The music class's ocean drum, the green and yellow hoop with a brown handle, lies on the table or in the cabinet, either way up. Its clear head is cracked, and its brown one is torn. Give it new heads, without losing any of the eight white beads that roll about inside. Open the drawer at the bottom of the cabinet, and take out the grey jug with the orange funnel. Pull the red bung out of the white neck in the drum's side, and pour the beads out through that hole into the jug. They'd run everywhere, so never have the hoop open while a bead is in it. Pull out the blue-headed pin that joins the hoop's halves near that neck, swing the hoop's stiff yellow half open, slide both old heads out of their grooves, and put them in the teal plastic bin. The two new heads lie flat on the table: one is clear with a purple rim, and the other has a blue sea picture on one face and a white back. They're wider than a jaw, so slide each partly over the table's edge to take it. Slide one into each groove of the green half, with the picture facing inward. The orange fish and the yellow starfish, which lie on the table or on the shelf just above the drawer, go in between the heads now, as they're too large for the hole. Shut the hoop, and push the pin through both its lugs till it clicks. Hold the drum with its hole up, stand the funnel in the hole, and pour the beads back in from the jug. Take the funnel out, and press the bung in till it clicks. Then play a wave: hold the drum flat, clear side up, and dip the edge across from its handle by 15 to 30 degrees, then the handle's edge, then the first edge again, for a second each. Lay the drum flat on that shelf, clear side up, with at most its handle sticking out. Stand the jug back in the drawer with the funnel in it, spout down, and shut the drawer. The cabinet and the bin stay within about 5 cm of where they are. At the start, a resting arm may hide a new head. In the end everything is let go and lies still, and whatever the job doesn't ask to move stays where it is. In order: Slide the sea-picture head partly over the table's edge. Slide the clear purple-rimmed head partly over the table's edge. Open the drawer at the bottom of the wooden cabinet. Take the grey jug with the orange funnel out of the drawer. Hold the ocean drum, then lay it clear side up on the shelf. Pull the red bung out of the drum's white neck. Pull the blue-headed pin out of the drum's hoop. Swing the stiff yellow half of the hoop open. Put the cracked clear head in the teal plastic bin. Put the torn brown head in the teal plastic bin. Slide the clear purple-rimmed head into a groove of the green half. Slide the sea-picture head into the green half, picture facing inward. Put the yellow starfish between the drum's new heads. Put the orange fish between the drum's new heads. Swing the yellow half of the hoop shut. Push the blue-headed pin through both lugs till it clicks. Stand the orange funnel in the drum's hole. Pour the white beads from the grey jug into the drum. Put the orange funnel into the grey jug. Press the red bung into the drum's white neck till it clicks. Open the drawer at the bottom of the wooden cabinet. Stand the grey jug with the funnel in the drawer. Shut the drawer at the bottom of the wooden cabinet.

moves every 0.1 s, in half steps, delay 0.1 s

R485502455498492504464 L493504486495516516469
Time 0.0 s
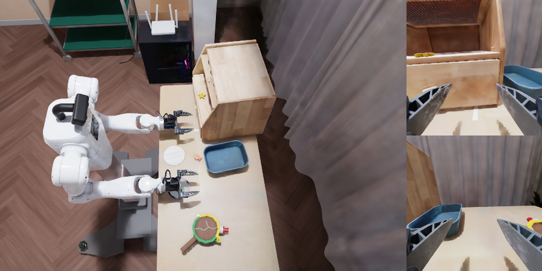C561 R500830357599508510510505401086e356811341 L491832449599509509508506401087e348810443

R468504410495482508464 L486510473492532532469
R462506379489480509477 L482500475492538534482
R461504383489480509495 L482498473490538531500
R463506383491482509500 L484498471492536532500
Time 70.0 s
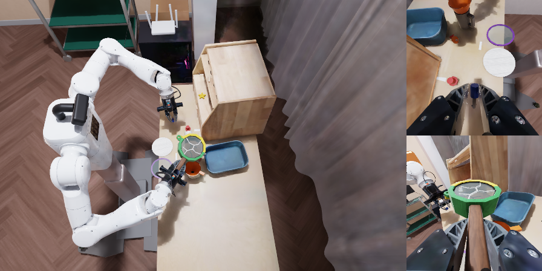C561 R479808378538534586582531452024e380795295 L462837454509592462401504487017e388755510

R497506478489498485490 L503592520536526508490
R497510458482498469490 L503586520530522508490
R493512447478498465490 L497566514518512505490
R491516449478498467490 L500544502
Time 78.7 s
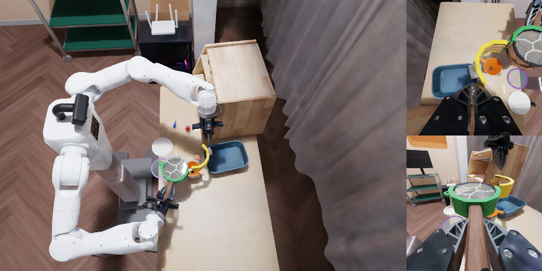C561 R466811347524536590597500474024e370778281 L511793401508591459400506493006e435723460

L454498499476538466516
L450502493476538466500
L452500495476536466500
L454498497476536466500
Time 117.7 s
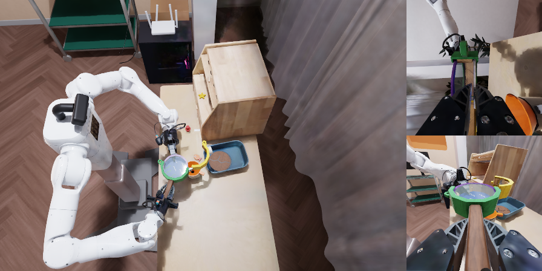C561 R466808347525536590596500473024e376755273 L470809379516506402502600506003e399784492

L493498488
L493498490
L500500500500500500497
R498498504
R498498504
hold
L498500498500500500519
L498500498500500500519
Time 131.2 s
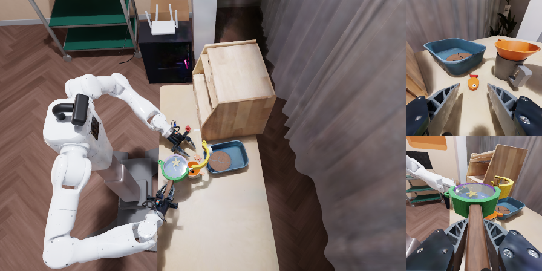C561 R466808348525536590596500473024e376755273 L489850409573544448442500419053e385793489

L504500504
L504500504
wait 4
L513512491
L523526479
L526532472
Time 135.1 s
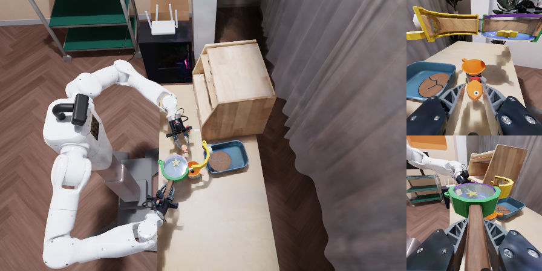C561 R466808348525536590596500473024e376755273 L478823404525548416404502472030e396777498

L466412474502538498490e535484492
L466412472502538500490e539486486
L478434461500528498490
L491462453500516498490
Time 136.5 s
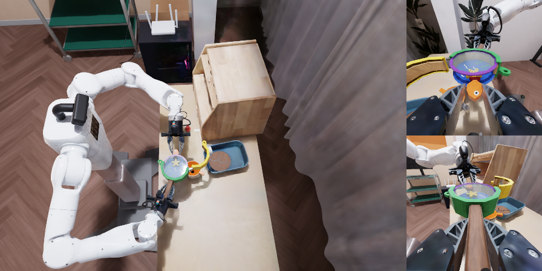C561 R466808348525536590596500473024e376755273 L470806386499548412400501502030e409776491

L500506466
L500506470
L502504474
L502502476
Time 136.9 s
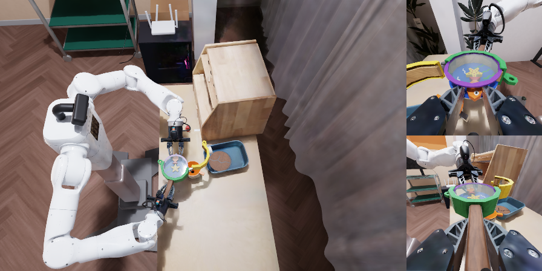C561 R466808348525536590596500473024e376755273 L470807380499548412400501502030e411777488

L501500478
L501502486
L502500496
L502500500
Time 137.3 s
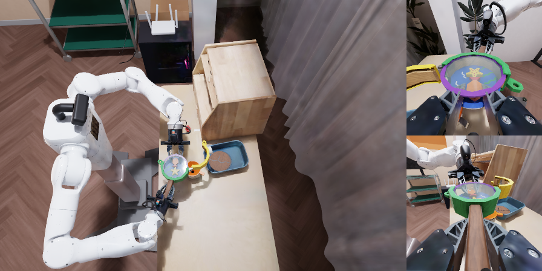C561 R466808348525536590596500473024e376755273 L470807377499548412400501502030e412778486

hold
L500500498500500500514
L500500500500500500513
L502500500498500500511
hold
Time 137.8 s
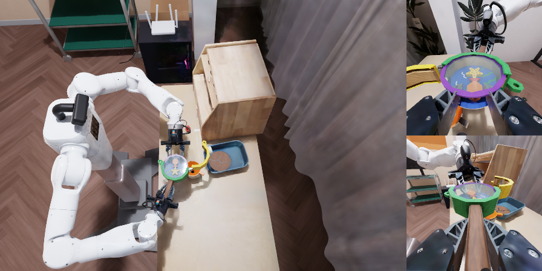C561 R466808348525536590596500473024e376755273 L470807377499548412400502502041e412778486

hold
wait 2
L500496526
L501494552
L505488578502498500500
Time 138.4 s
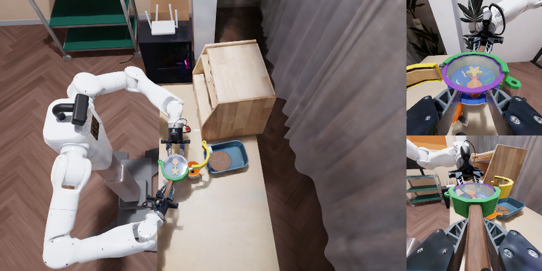C561 R466808348525536590596500473024e376755273 L471807382499547412400501502041e411777488

L506480587
L539454551516498505500
L569432510529498512500
L583418481531500512500
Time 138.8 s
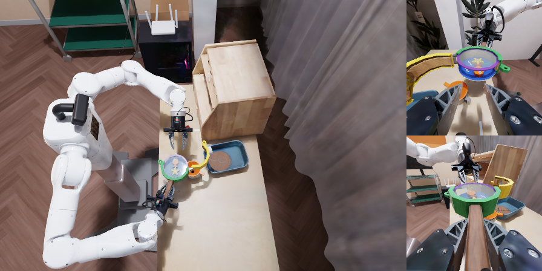C561 R466808348525536590596500473024e376755273 L475800393497554416400497501041e412770491

L588430478533496514500
L596448468534492508500
L603466460534490504500
L599502454532484498500
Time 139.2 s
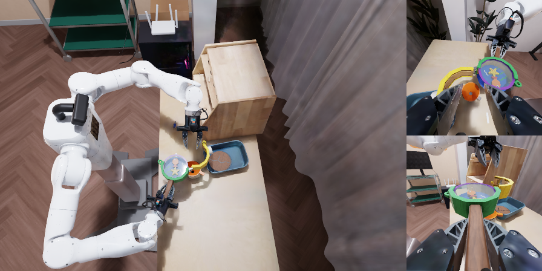C561 R466808348525536590596500473024e376755273 L496786385494574433401489496041e433753469

L599526450529480492500
L594544448527480490500
L592546446525480488500
L554530473514488493500
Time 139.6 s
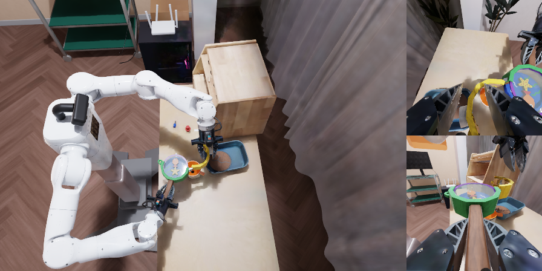C561 R466808348525536590596500473024e376755273 L515793372508585448402499482041e440744447

L518510501504494498500
L509502515
hold
hold
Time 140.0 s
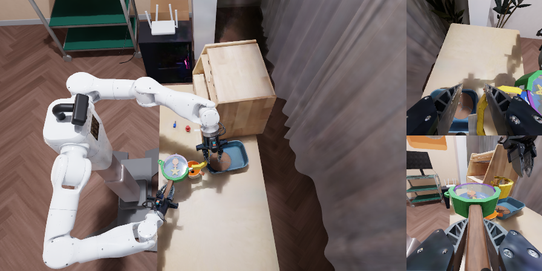C561 R466808348525536590596500473024e376755273 L517794373510586450402500480041e440743439

hold
hold
L500500500500500500460
L500500500500500500460
L500500500500500500473
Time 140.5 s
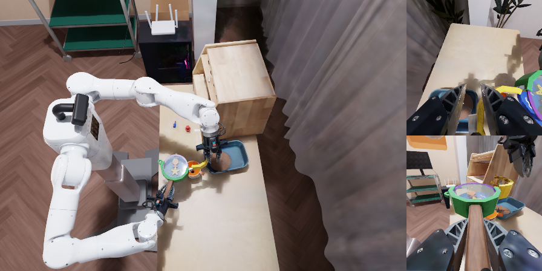C561 R466808348525536590596500473024e376755273 L517794373510586450402500480007e440743439

L500500500500500500493
hold
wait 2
L498518500
R500500498502500500490 L498536502
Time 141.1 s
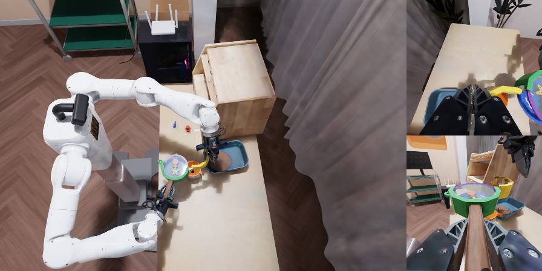C561 R466808348525536590596500473024e376755273 L517795372511586450402500480000e440744439

L496542504
L496538506
L489524509
L483510515
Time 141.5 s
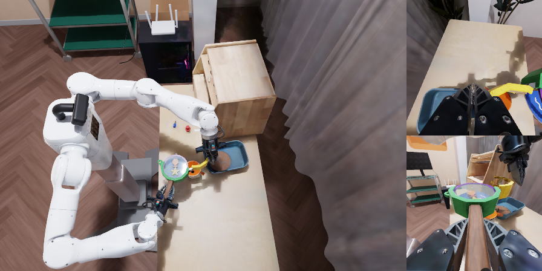C561 R466808347525535590596500473024e376755273 L516802374510586450402500480000e440748442

R502500506502502500490 L478498525500498498500
R503500510502506500490 L476498531
R505498512500510498490 L480498531496498500500
R505498514500512498490 L484498527496496500500
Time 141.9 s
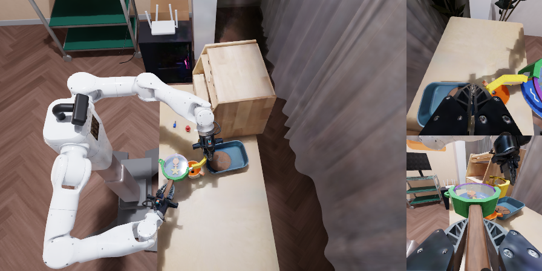C561 R466809349528535589595500470024e375756273 L512803380513586450403501477000e439751454

R507498516500510500490 L484498529496496500500
R505498516500510500490 L484498529496496500500
R505498516500510500490 L482500527496496502500
R503498516502510500490 L482500525496496502500
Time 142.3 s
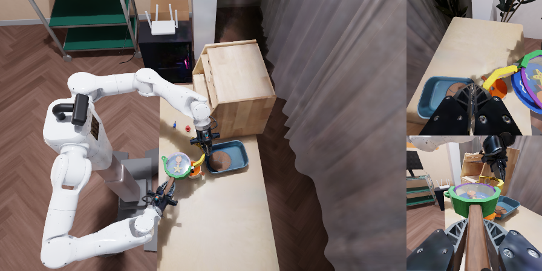C561 R467809352535535587593500463024e372759274 L510802387515584448403501474000e436754463

R505500516500510498490 L482500523498494500500
R505500516500510500490 L481500523498494500500
R503500516502510500490 L477498519496496500500
R501502518502510500490 L477500519
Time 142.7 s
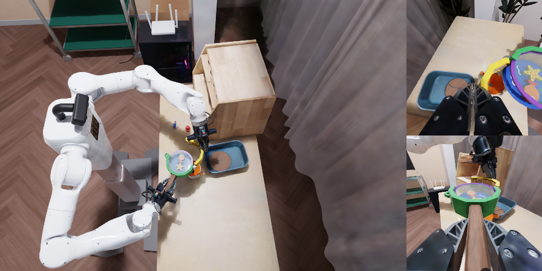C561 R469808355541534584590500456024e370760274 L506802392517583448405501470000e433757471

R501504518500510500490 L475500514496496500500e482502537
R501502518500508502490 L475500514496494500500e480502537
R501502518500508502490 L473504514498496500500
R505500518500510500490 L471504508498496500500
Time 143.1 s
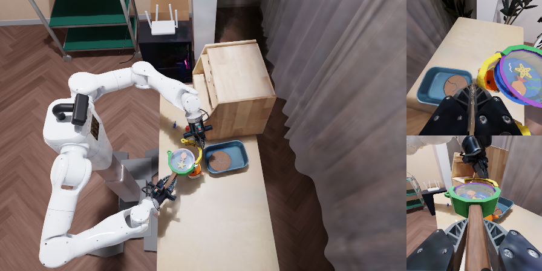C561 R469809359547535581586500450024e369761274 L502803395520582447406501466000e429759478

R505500520500510500490 L474502506498496500500
R503500520500510500490 L472500504496496500500
R501500518500508500490 L476500502
R501500514500506500490 L480500501498498500500e489496519
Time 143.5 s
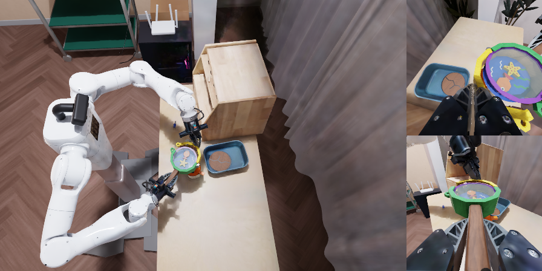C561 R471809362553535577582500443024e369762275 L497803397522581446407501463000e425761482

R501500512 L484500499e491490515
R499500512502502500490 L486502499500500500500
R499500508500504500490e496512504 L486502497
R499498508e494512504 L488502497498498500500
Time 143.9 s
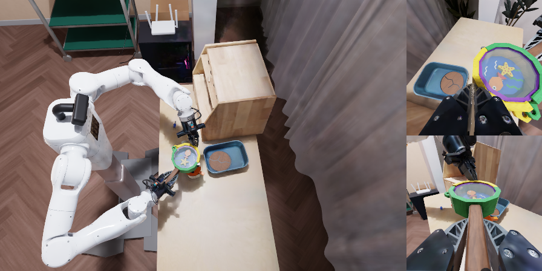C561 R471809363555535576581500441024e370763275 L495804397523581446408501462000e423761484

R499498508 L492500497
R500498506500502498490 L490500497e499482510
R500498506 L494498498e501478510
L492502497
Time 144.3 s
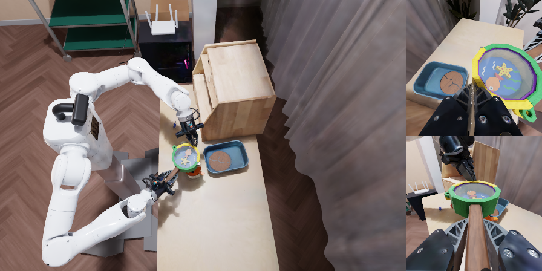C561 R471809364556535575580500440024e369764275 L494803397525580446408501460000e423761486

L492502495
L494500494
L494502494
L492502494
L494500494
L494500496
L505496516500502502534
L518490537500502502534
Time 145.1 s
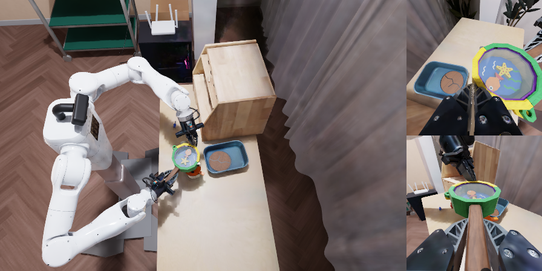C561 R471809365556535575580500440024e369764275 L495803399524580446408502461009e422759488

L496504568504502504525
L472520592510500505507
L459528602512500503500
L456524595510502503500e444470555
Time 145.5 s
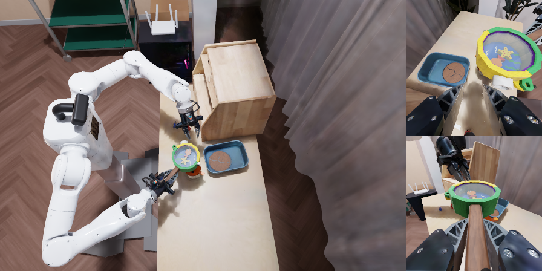C561 R471809365557535575580500440024e370765276 L490806414521583449407500462033e415754495

R492526538498498502490 L454530595512502503500e447470549
R485552579496496504490 L456534595516504503500
R475562603496492506490 L452548587522510505500
R477556607496494506490 L455554581526514506500
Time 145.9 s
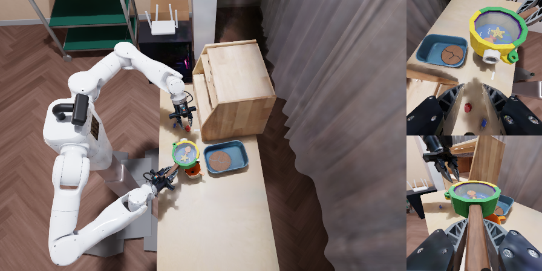C561 R469818377555538574581499441024e374772279 L481813433517589458406502467033e406750503

R482562597498496506490 L456564567530518506500
R484568589498496504490 L458566559532522504500
R490582565 L461566548532524506500
R493588550 L463566546532522506500
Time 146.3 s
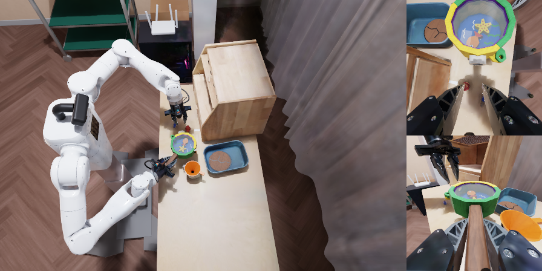C561 R466832394552541574582499443024e377789289 L472826446508597477402504482033e404748504

R496596530 L465566542532524504500
R497598522 L463566542532524504500
R497580512 L463566542532524506500
R497558508 L463566542534524506500
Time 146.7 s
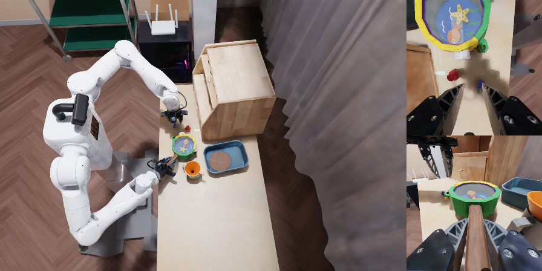C561 R466850398552542574582499443024e378797297 L465840454502600499400502501033e407749503

R500526504 L480538525520514503500
R498508502 L494512508506502500500
L504500506
R496502502 L504498504
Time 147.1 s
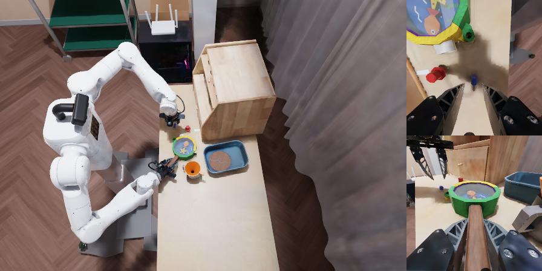C561 R467853399552542574582499443024e378798299 L462845457501600507400500507033e409749501

R496502502 L504500504
L504500504
L504500504
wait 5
L498520502500506500500
R500504500 L496542506500510500500
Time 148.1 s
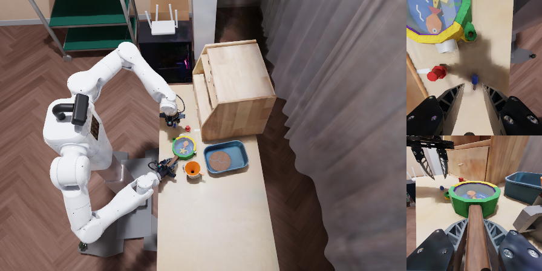C561 R466853399552541574582499443024e378798299 L462846458502600508400502508033e409750501

R500504500 L492552505500506502500
R500506500 L496550504
R500506500 L498536502
R500506500 L498522500
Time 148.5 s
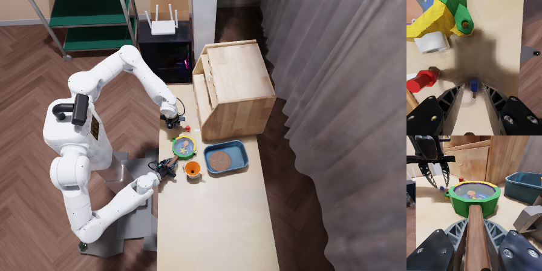C561 R466853399552541575582500443024e378799299 L462855459502600508401501510033e410753500

R498506498 L500510498
R498506498 L498504496
R498506498 L498500496
R498506498 L498500496
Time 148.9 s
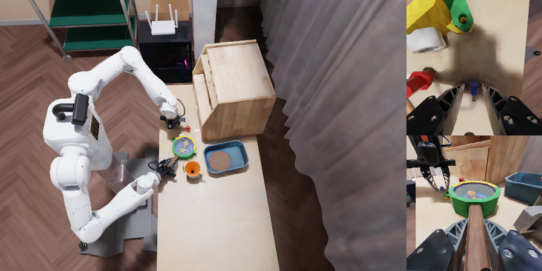C561 R466853399552541575582499443024e378799299 L462857459502600508401501511033e410754500

R498506498
R498506498
R498506498
R498506498
R498506498
R498506498 L498500500500502500467
R498506498 L498500500500502500467
R498506498 L500500500500500500481
R498506498 L502500502500500500485
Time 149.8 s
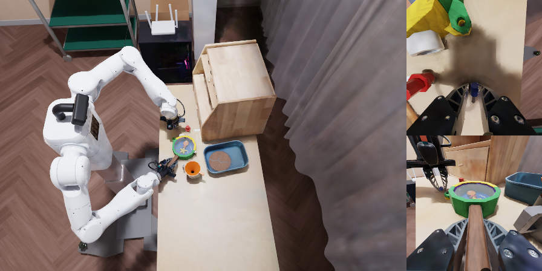C561 R466853399552541575582499443024e378799299 L461857458502600507401501511016e410753500

R498506498 L502500502500500500485
R498506498 L502500502500500500485
R498506498 L490466497
R498506498 L480434493
R498506498 L479418479490496495490
R498506498 L480418473482492493490
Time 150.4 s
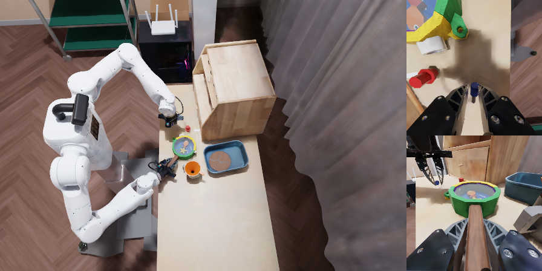C561 R466853399552541575582499443024e378799299 L458846457502600505400501509016e405750503

R498506498 L490444469469484488490
R498506498 L500472464455478483490
R498506498 L502492468453474483490
R498506498 L506494468453474483490
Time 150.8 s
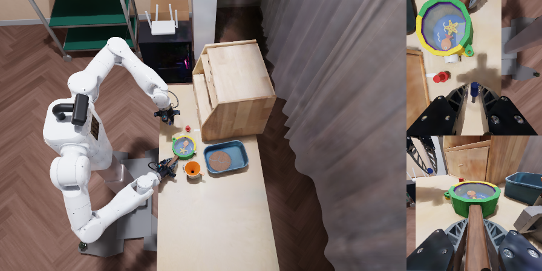C561 R466853399552541575582499443024e378799299 L457839451512598482401511495016e393749509

R498506498 L506496468453476483490
R498506498 L506498472453474483490
R498506498 L504498470453474483490
R498506498 L504498472455474483490
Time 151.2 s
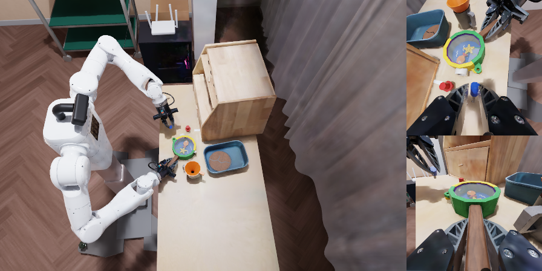C561 R466853399552541575582499443024e378799299 L460838444533580450407518468016e380749513

R498506498 L502500472455474485490
R498506498 L500504474453476487490
R498506498 L502504476453474485490
R498506498 L502506476455474485490
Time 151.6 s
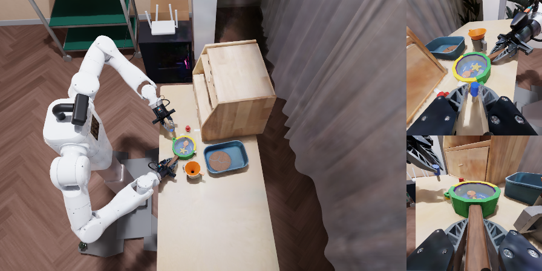C561 R466853399552541575582499443024e378799299 L461836437553553434418515445016e377752513

R498506498 L500506472455476487490
R498506498 L502506476453474487490
R498506498 L499520484468482492490e511552487
R498506498 L497536492484490497490e507548486
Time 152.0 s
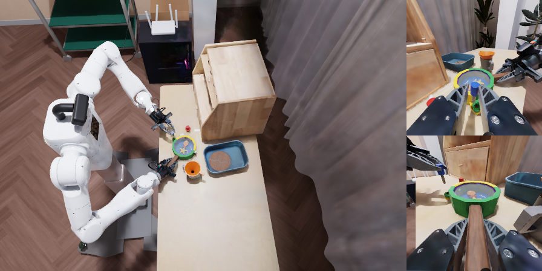C561 R466853399552541575582499443024e378799299 L461838432567527431428502430016e379758511

R498506498 L506516498492494495490
R498506498 L504506500
R498506498 L504500502
R498506498
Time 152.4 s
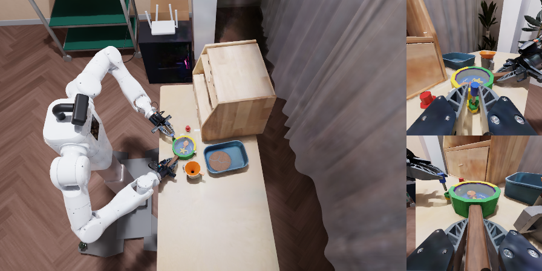C561 R466853399552541575582499443024e378799299 L462840432569524432430501429016e380763510

R498506498
R498506498
R498506498
R498506498
R498506498 L502502496
R498506498 L505506492
R498506498 L504512494
R498506498 L502516500
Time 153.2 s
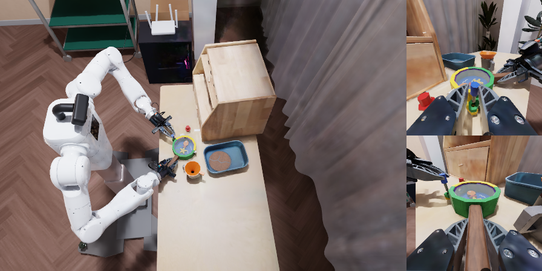C561 R466853399552541575582499443024e378799299 L463841430570523432430501429016e381764510

R498506498 L500516502
R498506498 L498516500
R498506498 L498514500
R498506498 L496520500
